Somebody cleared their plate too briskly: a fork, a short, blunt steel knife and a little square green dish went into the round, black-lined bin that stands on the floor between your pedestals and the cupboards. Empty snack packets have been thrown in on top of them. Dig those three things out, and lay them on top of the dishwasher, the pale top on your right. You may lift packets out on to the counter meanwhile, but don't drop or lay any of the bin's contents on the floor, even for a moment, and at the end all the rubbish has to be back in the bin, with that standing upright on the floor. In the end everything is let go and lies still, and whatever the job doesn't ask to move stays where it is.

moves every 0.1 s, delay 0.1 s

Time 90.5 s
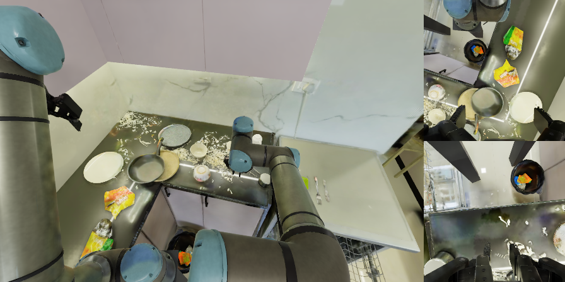C547 R522695372500600500407500536026 L397588342496599512401497491088

R426494478500502500500
R426494477500503500500
R426495476
R425495476500502500500
R425497478500502500500
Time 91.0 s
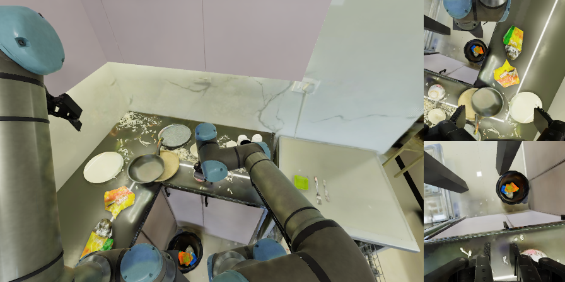C547 R488692361500600500408500539026 L397588342496599512401497491088

R425499480500503500500
R423502483501503501500
R423503484501502502500
R422506488504502508500
R422508490508502515500
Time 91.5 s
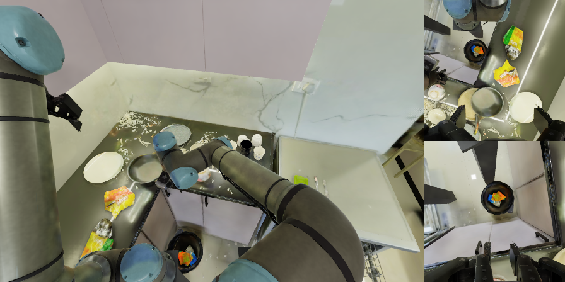C547 R454693353498600501410498543026 L397588342496599512401497491088

R421511493510503519500
R422514493510502519500
R422516496510502519500
R422518498510502519500
R423518499510502519500
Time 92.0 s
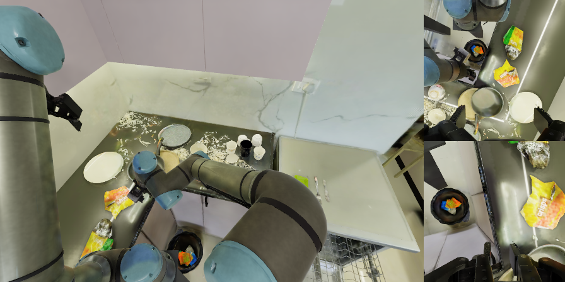C547 R419698350471594516416466543026 L397588342496599512401497491088

R423518499509502518500
R425519499510502519500
R428520501510502519500
R441527501508502514500
R451532502505501509500
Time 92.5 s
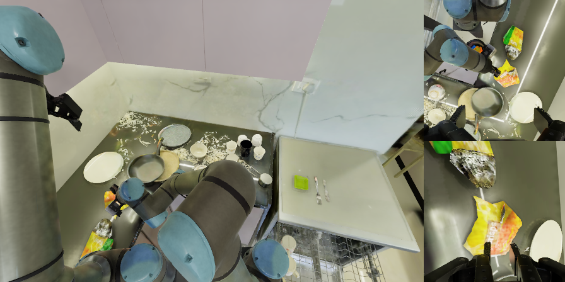C547 R386707350446578531432438539026 L397588342496599512401497491088

R467535502502500503500
R476534503
R489521501
R495510500
hold
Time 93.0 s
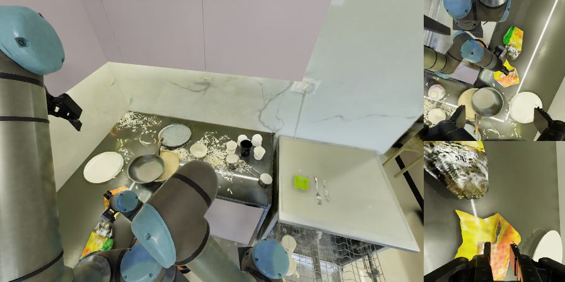C547 R373720351442575534435433537026 L397588342496599512401497491088

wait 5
R494508502
R487516504
R483521507
R484520508
R488515507
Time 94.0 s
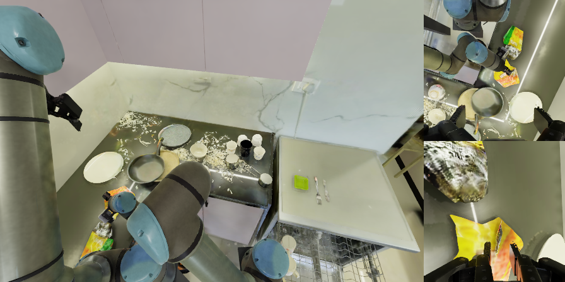C547 R369725352442574533435433537026 L397588342496599512401497491088

R491511505
R496505503499501500474
R498502502499501500474
R500500501500500500475
R500500501500500500492
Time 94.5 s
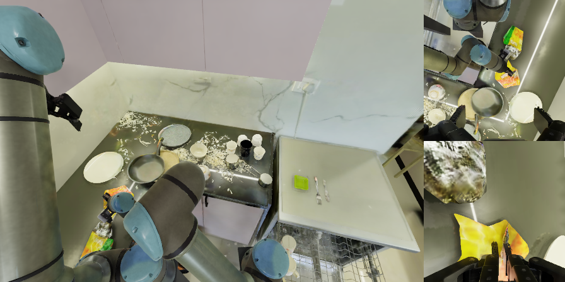C547 R366729354442575533436433538005 L397588342496599512401497491088

hold
hold
R500492500
R500483500
R502471500
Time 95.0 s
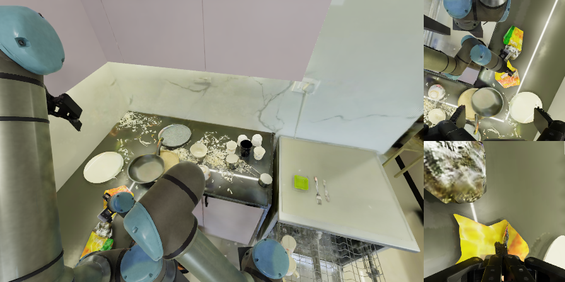C547 R366728354442575533436434538001 L397588342496599512401497491088

R505466499
R511462498
R515461496
R517464496
R517468496
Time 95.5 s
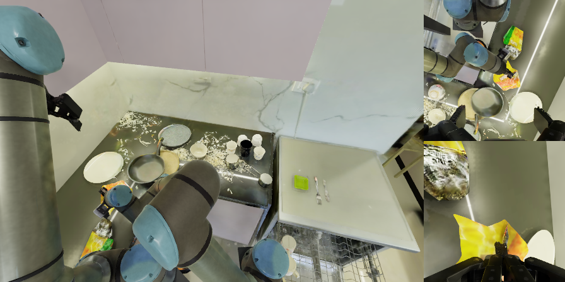C547 R370713353442575533436434538001 L397588342496599512401497491088

R511481498
R505491499
hold
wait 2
R498509500
R496518500
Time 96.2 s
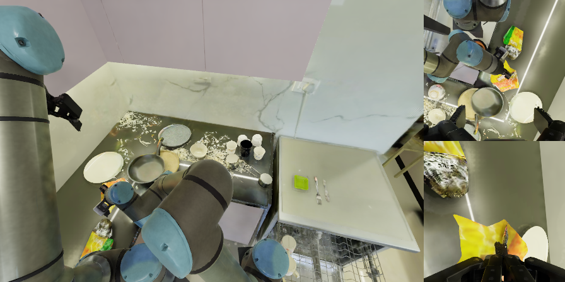C547 R373706352442575533436433538001 L397588342496599512401497491088

R493531501
R491537501
R490537501
R491534501
R494524501
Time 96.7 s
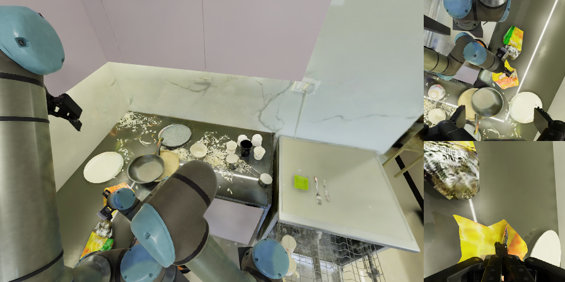C547 R370720353442575533436434538001 L397588342496599512401497491088

R496519500
R498512500
R499511500
R499506500501500500514
R499502500501500500512
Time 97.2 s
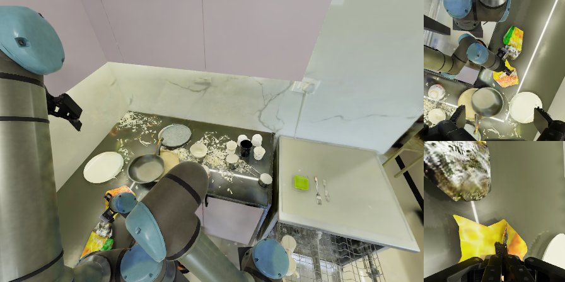C547 R369727353442575533436433538001 L397588342496599512401497491088

R497501501500500500511
R496502502
R495504502
R495506503
R497504502
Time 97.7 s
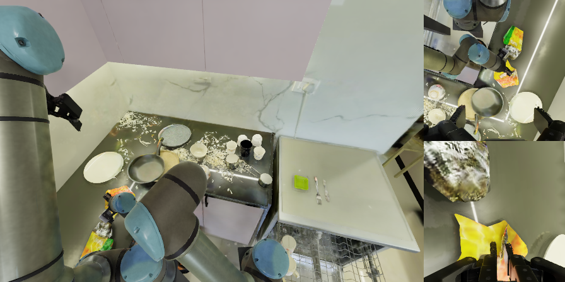C547 R368728353442575533436433538012 L397588342496599512401497491088

R498502501
hold
hold
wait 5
R500501500500500500488
R500501500500500500488
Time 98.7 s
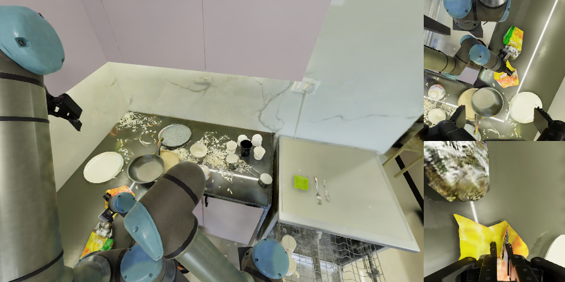C547 R367729354442575533436433538012 L397588342496599512401497491088

R500500500500500500488
hold
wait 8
R500491500
R500483500
R502472499
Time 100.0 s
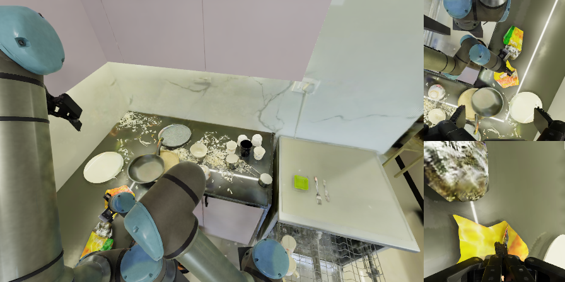C547 R367728354442575533436433538001 L397588342496599512401497491088

R505469498
R511464497
R516464496
R518467496
R517471495
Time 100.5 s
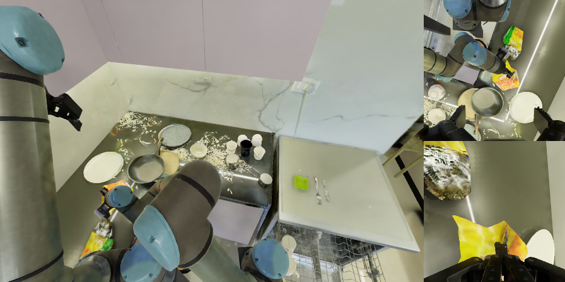C547 R371712353442574533436433538001 L397588342496599512401497491088

R511484497
R506494499
R501502501
R501502500
hold
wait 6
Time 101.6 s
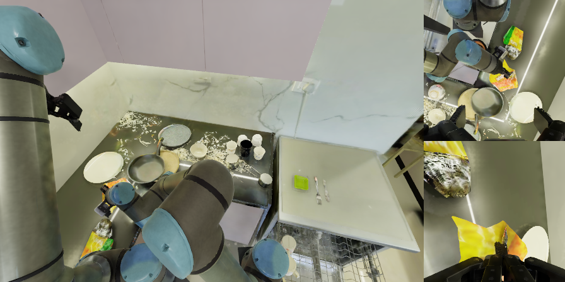C547 R374707352442575533436433538001 L397588342496599512401497491088

R507492498
R514484497
R529474492499500498500
R539472489498500497500
R557476482493501489500
R566481479489502483500
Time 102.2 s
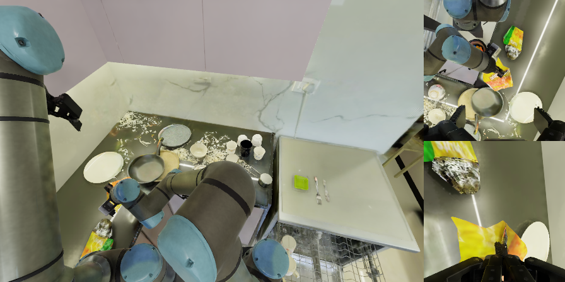C547 R386699349445578531433437540001 L397588342496599512401497491088

R574486476486503478500
R575488476486503479500
R576495475486504477500
R576499475485503476500
R571518478485504476500
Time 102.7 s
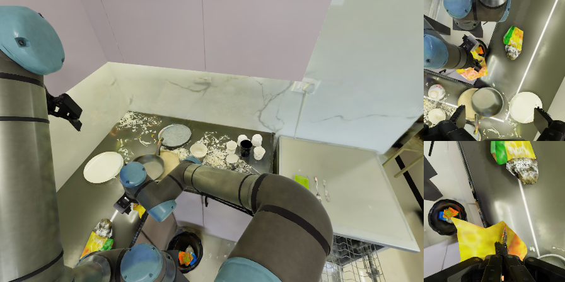C547 R419695338476596514420472553001 L397588342496599512401497491088

R565531480485504478500
R548553485491504487500
R535564489496504494500
R517574496501504500500
R509576498501504500500
